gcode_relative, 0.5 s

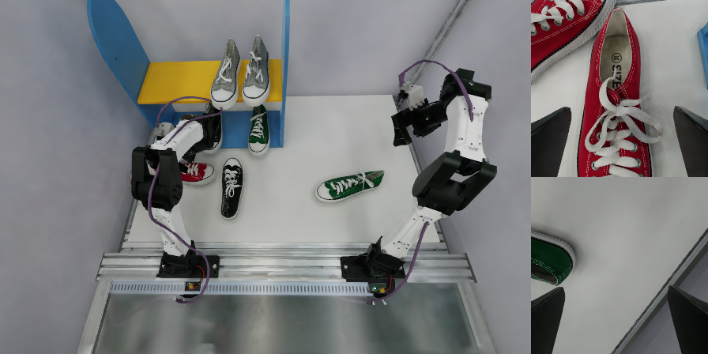R 398 -433 187, 39 23 -89, 50 -86 -1, 85. L 366 376 110, 8 86 -50, 100 -9 -1, 86. Camera -110 24 859, 47 3 -88, 0 -100 -3

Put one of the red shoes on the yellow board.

T1 G91 G1 X0.0 Y0.0 Z0.0 A0.0 B0.0 C0.0 S86.1
T2 G91 G1 X-7.5 Y-0.3 Z-12.8 A-0.3 B-1.5 C0.1 S86.2
